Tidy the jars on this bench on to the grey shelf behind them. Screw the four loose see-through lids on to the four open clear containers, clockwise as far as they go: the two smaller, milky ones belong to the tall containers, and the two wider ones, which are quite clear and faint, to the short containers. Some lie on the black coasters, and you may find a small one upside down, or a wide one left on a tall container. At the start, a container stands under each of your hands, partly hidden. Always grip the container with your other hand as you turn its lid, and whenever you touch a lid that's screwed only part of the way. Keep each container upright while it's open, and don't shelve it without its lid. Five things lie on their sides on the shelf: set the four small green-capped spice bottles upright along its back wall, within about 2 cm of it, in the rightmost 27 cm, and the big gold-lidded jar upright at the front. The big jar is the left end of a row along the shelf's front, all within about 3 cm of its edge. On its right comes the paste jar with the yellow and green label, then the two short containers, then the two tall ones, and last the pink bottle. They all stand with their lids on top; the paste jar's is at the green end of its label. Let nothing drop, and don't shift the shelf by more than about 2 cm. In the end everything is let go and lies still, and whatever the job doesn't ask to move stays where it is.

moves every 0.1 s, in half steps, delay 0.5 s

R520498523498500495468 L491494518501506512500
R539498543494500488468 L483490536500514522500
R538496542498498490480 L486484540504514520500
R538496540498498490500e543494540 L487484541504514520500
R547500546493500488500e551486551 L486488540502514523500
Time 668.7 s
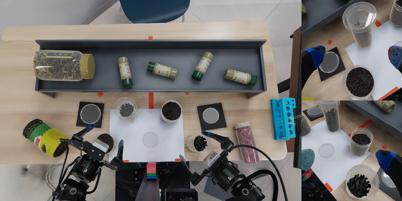C579 R527667251437540566571494571094e569616172 L463670259534550580585521451095e434625169

R544498547495498487500 L486482540504514520500
R542498546497500488500 L486482540504514520500
R548500549495500487500 L482484542502516523500
R545498546494500488500e541476555 L484488539503514521500
R545498546494498488500e542466560 L481490540503512521500
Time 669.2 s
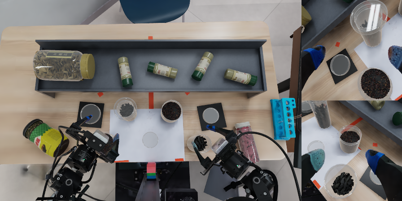C579 R536666261440548564570492571063e575617179 L459669267532557576574535443095e429629176

R548502547493498486500 L480494542500514522500
R546500544494500488500 L482492538501512521500
R544500543494500488500 L482492538500512522500
R547502546493500488500e525454569 L481494540500514524500e461480559
R544502543494500488500e522446570 L479492539501512521500e461472555
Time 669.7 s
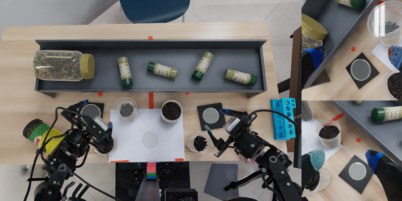C579 R547666273445556562568487572062e584613192 L456665276530560574560549437095e423632187

R548502545495498487500 L477492540502512523500
R551502546493500488500 L478494543501512527500
R546498544494502488500 L478492538500510522500
R545496550498502490500 L476490542501512525500e476470551
R541506544495500491500 L472492544502514529500e476466555
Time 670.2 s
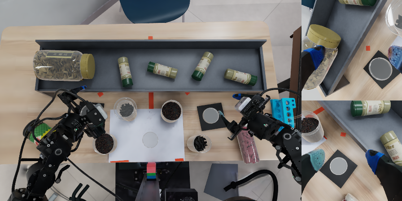C579 R558665285451563560566483573062e590608205 L452662286526564572542560432095e417631199

R532504535498502495500e497506534 L474492536500508522500
R524506525496500494500 L480498533500508518500
R523508517496500494500 L482504529500510518500e494484532
R520506518497500496500 L482504529499508517500e491478533
R516508512497500496500 L482502525499506515500
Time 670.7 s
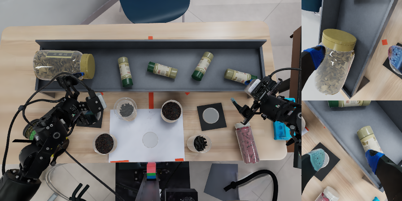C579 R567665294456570557564481574062e589611212 L448660294521568570524566429095e413628209

R513506506 L485500517500502509500
R508504506 L489506510499502506500
R506508505496500498500 L491510509498502508500e492480516
R508508506 L490510511498502508500e491476520
R506508505 L485506513498504510500
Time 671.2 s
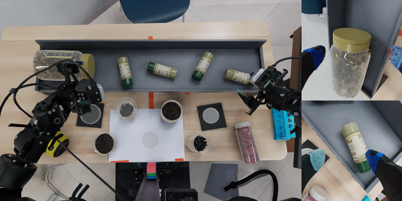C579 R572667300459573555564479574062e589611220 L445660302516570570508570429095e411624218

R506508505498500499500 L483504516498502508500
R505506504 L488506512499502506500
R502504501 L494506504e496486509
L496506498e495486506
L494504499
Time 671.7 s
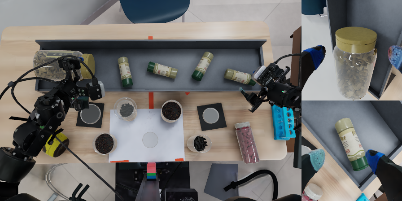C579 R575668302461574555563478574062e589610223 L443660305514571570501570429095e411621221

L493500501
L494502499
L494502499
L496502500
hold
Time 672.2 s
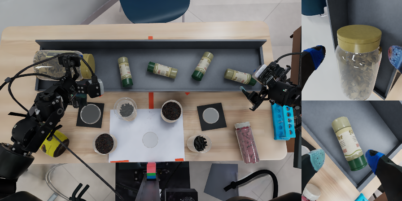C579 R576668303461574555564478574062e589609224 L442661307513571569497570429095e410620223

hold
hold
hold
R490514511 L500518509
R484524519 L500530518
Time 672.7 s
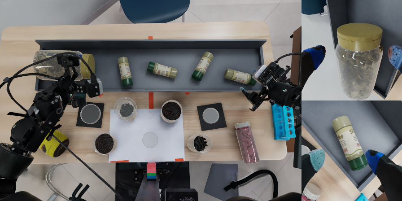C579 R576669303461575554563479574062e588610225 L442661307512571569497570429095e410620224

R483524518 L500532518
R491518514 L506524516
R496516514 L503518517e506498520
R497516512 L504516515e504494520
R495514511 L503512512
R498508508e498496510 L504506511
R498506508e498494510 L506508510
